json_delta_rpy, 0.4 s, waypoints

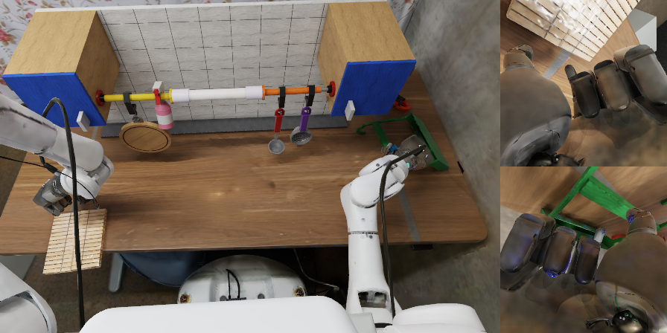R 552 -492 95, 43 -7 -90, -12 98 -13, 39, tips -48 -140 241, -44 -188 241, -19 -147 138, 2 -149 134, 22 -156 126. L 433 462 62, -16 -7 -99, -8 100 -5, 49, tips -77 138 227, -77 200 228, -35 155 128, -17 158 123, 1 165 116. Camera 19 -17 903, 52 -2 -85, -5 -100 0

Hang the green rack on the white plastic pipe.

{"right": {"position": {"x": 11.9, "y": -2.6, "z": -36.0}, "rotation": {"roll": 0.0, "pitch": 0.2, "yaw": 0.0}, "grip": 0.45, "thumb": {"thumb_x": 0.1, "thumb_y": -0.3, "thumb_z": 0.0}, "index": {"index_x": 0.2, "index_y": 0.5, "index_z": -0.1}, "ring": {"ring_x": -0.1, "ring_y": -0.1, "ring_z": -0.1}}, "left": {"position": {"x": 1.7, "y": -6.1, "z": 6.0}, "rotation": {"roll": -13.6, "pitch": -3.9, "yaw": -8.9}, "grip": 0.46, "thumb": {"thumb_x": 1.7, "thumb_y": 4.0, "thumb_z": -0.4}, "index": {"index_x": 1.7, "index_y": -3.8, "index_z": -0.2}, "ring": {"ring_x": 0.1, "ring_y": -0.1, "ring_z": 0.2}}}
